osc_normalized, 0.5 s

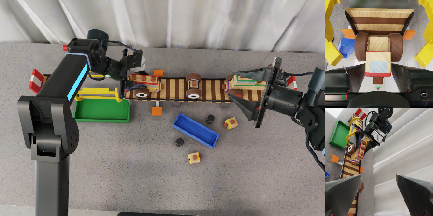R 390 -169 317, 50 79 -35, 67 -9 74, 57. L 498 67 131, -3 -77 -63, 100 -3 -1, 46. Camera 150 3 845, 33 1 -94, -1 -100 -1

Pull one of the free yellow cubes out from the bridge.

[-0.059, -0.136, 0.010, 0.069, 0.361, -0.446, -0.38, 0.001, 0.021, 0.013, 0.000, 0.000, 0.000, -0.11]
